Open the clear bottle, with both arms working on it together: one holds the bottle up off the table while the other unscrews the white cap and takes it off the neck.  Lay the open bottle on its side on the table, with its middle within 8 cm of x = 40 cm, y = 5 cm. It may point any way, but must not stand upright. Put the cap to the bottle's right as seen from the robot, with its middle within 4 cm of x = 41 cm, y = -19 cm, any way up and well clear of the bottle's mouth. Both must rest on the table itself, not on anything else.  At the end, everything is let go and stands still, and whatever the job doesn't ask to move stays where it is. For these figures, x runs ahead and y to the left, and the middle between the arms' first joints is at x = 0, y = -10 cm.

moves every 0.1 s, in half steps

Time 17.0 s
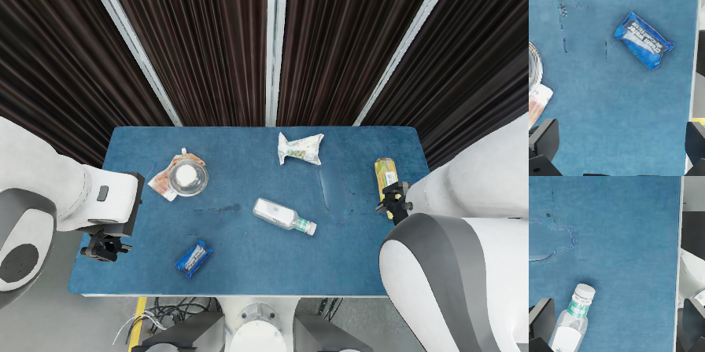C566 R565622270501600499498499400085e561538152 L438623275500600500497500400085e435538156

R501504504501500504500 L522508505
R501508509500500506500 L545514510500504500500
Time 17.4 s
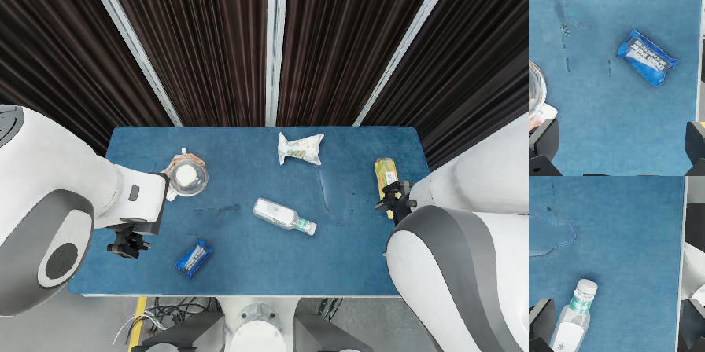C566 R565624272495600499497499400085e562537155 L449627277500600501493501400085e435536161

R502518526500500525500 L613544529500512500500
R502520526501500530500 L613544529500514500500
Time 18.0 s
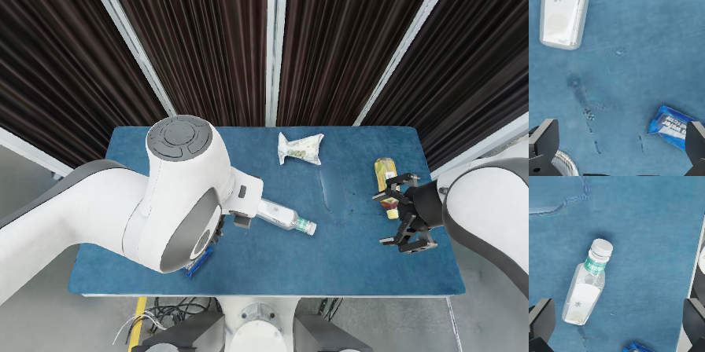C566 R566630279462592501497500400085e569533167 L484642285500600500475500403085e440530186

R502520528501500536500 L607558527500516500500
R502518528501498536500 L604560528500516500500
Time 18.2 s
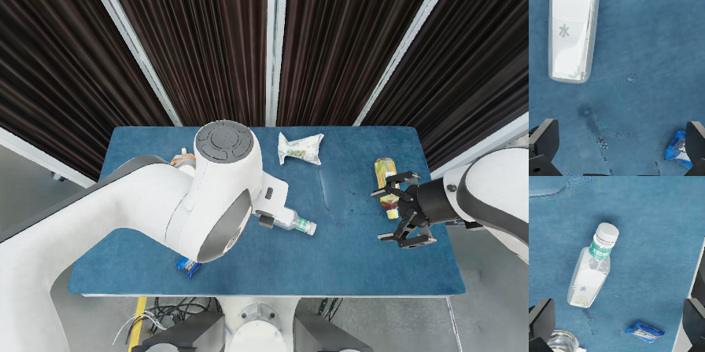C566 R567632282450587501497500400085e571532173 L495648288500600500469500405085e444530195

R504518526502498534500 L602566528500514500500
R504518526501500530500 L600568527500512500500
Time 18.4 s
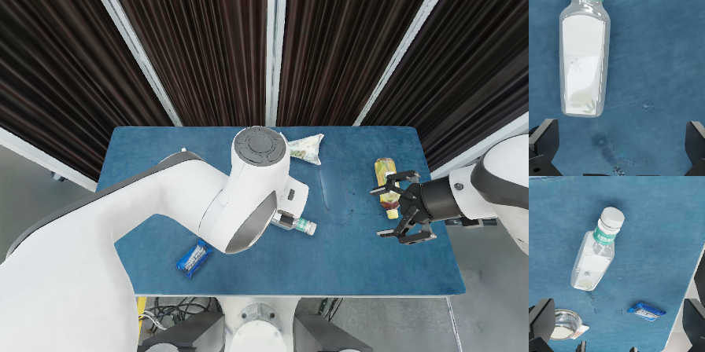C566 R567634284440580502497500400085e572531180 L506655290500600500464500407085e448532206

R504518526500500525500 L596574528500510500500
R503514524502500521500 L588576525500506500500
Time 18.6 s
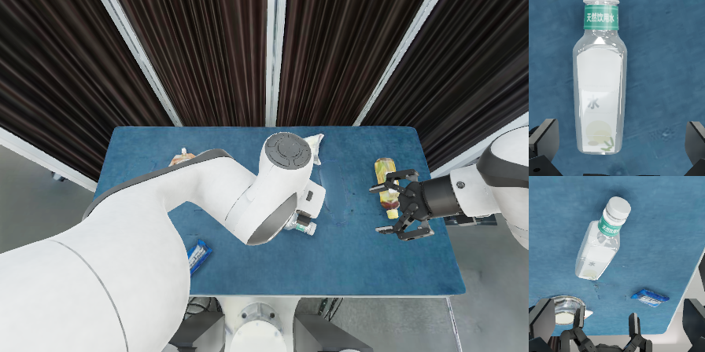C566 R567636286434575502497500400085e573530187 L516663292500600500461500408085e452535217

R502510520502500515500 L566562518
R503510516501500509500 L546544514
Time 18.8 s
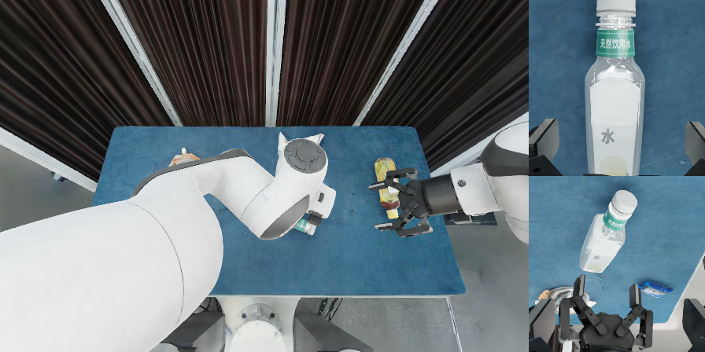C566 R568637288430572503496500400085e573530191 L522669294500600499461500408085e455538224

R500504508 L518516508
L505504504
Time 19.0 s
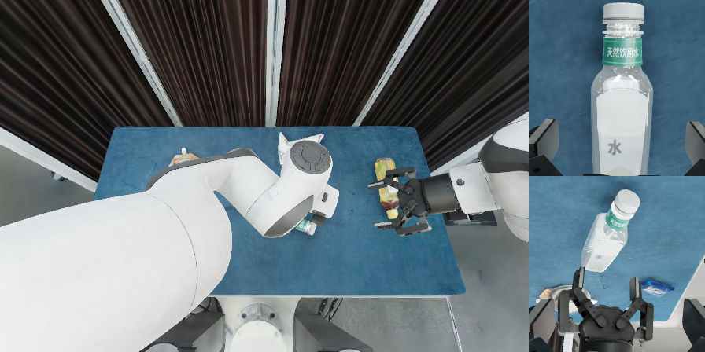C566 R568638289430571503497501400085e572530192 L524670295500600500461500408085e456539226

hold
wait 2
L491520503
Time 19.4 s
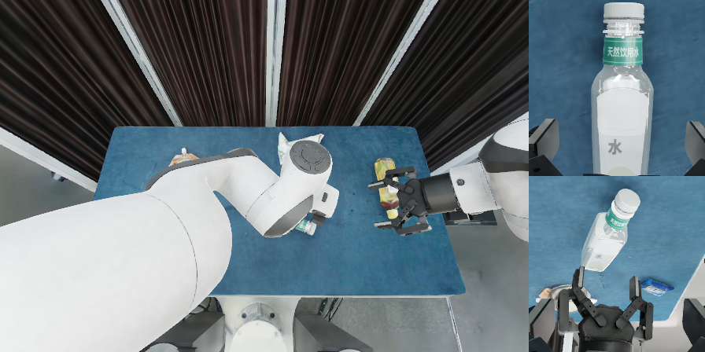C566 R568638289430571503497501400085e573530192 L523671295500600500461500408085e456540226

L481540507
L481580509
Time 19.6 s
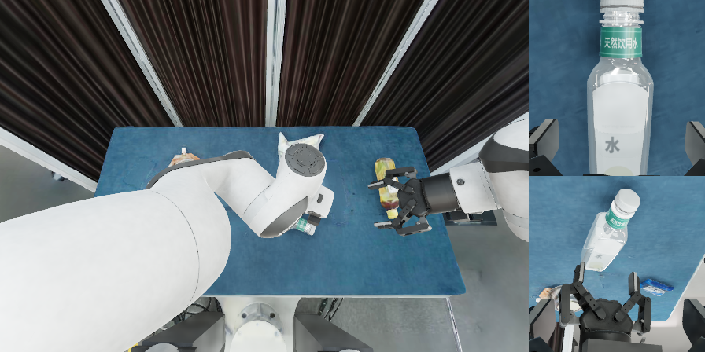C566 R568638289430571503497501400085e573530192 L521676295500600500461500408085e457541229

L487602507
L497592503
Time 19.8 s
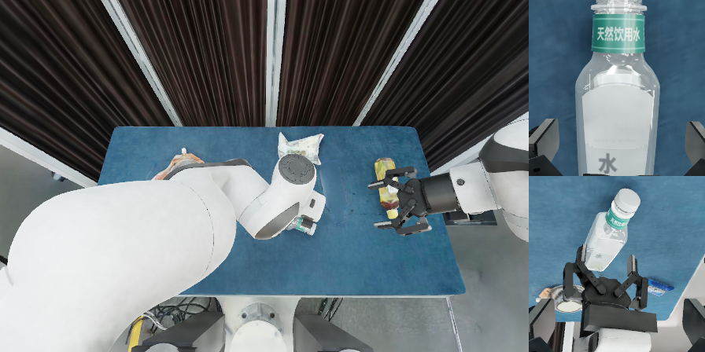C566 R568638289430571503497501400085e573530192 L519687295500600499461499408085e459545235

L501568504
L504534508
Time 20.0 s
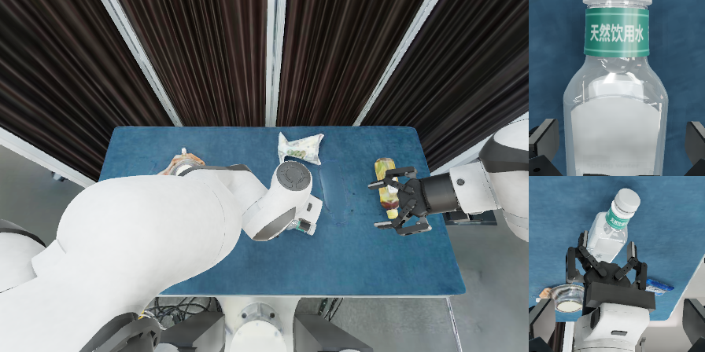C566 R568638289430571503497501400085e573530192 L519692295500600500461500408085e461548238

L503526505
L503516503
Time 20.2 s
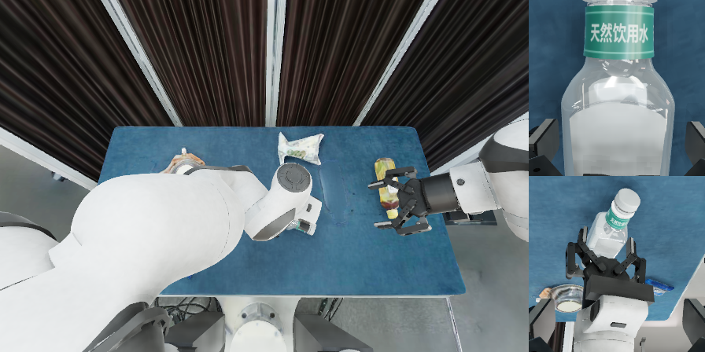C566 R568638289430571503497501400085e573530192 L519695296500600500461500408085e462549240

L501506503
hold
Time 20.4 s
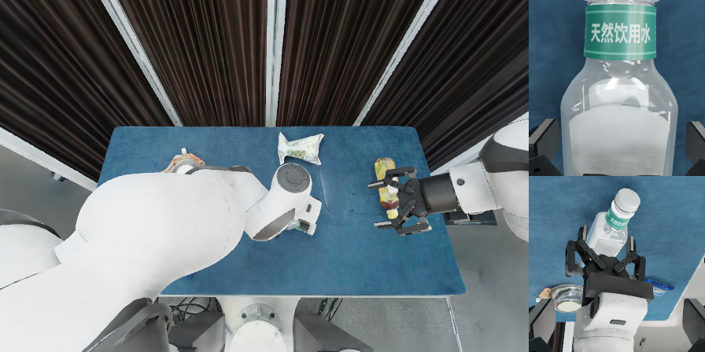C566 R568638289430571503497501400085e573530192 L520695296500600500461500408085e462550240

hold
hold
hold
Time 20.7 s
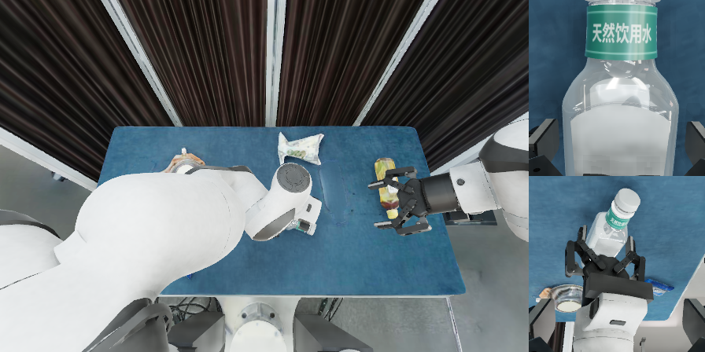C566 R568638289430571503497501400085e573530192 L520695296500600500461500408085e462550240

L500500500499500502460
L500500500499500502460
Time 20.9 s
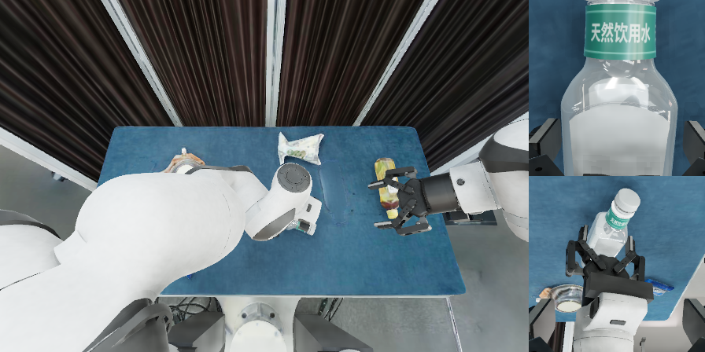C566 R568638289430571503497501400085e573530192 L520695296500600500461500408078e462550240

L502500501500500500460
L500502500500500500460
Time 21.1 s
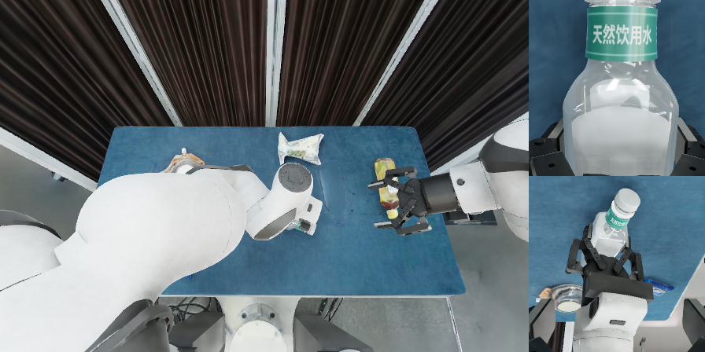C566 R568638289430571503497501400085e573530192 L520695296500600500461500408060e462550240

L500502500500500500460
L498504499500500500460
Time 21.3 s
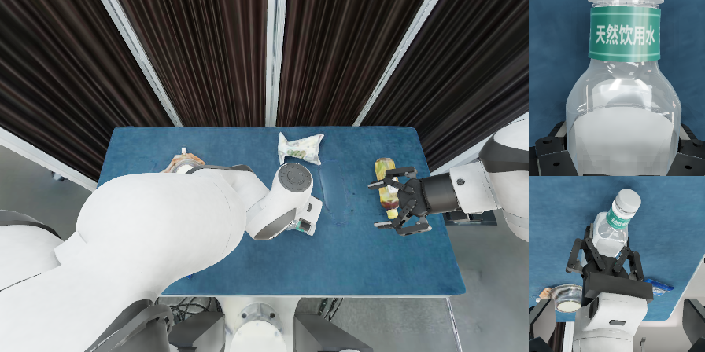C566 R568638289430571503497501400085e573530192 L520695296500600500461500408056e462550240

L498488499500500500460
L498470499500500500460
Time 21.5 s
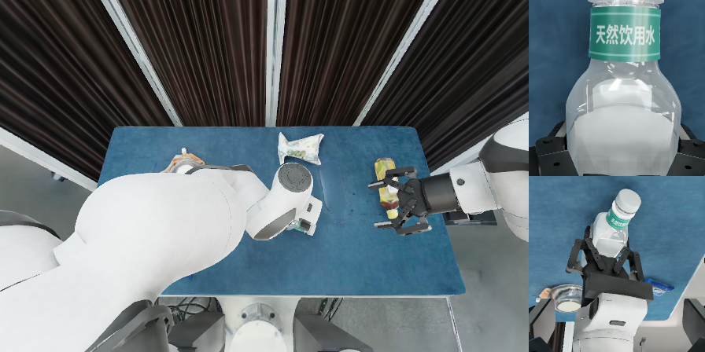C566 R568638289430571503497501400085e573530192 L520694296500600500461500408056e461549239

R481500500 L490442497498498493490
R460498502 L485422495496496486490
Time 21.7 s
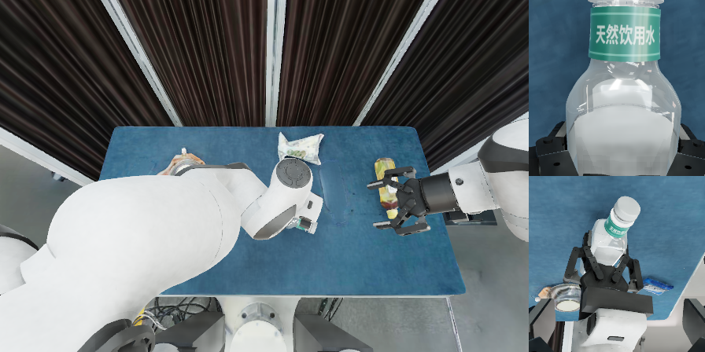C566 R566637289429571502497500400085e572530192 L519688296503600499462501407056e459546236

R420496507 L466422494492488472490
R398498510 L458430493491482462490
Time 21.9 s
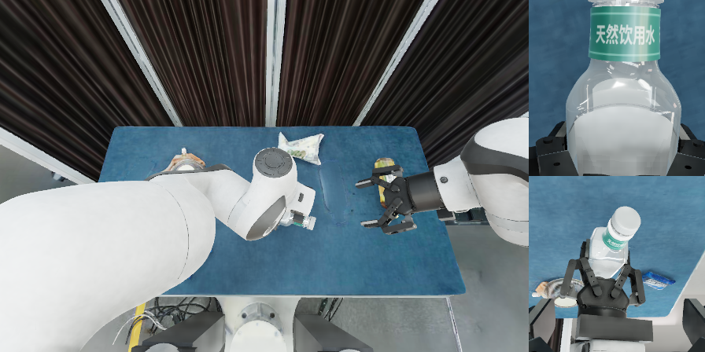C566 R557637290429571502497500400085e572530190 L515680296513599497468501405056e453541231

R384502510 L454446494492482453490
R433504506 L471470493494490471490
